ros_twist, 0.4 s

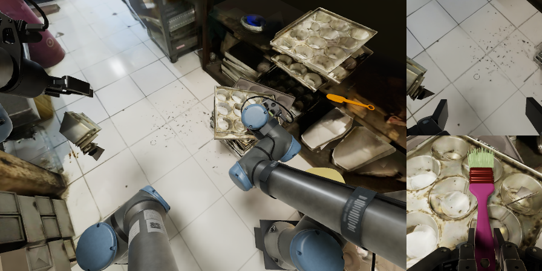R 479 -224 340, 44 -30 -85, -75 -64 -17, 24. L 372 362 656, 46 -1 -89, 0 -100 1, 88. Camera 76 1 1005, 45 2 -89, 3 -100 -1

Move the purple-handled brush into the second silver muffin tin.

right_twist: {linear: {x: 0.001, y: 0.002, z: -0.005}, angular: {x: 0.00, y: -0.01, z: 0.00}}
right_gripper: {position: 0.000}
left_twist: {linear: {x: 0.000, y: 0.000, z: 0.000}, angular: {x: 0.00, y: 0.00, z: 0.00}}
left_gripper: {position: 0.088}
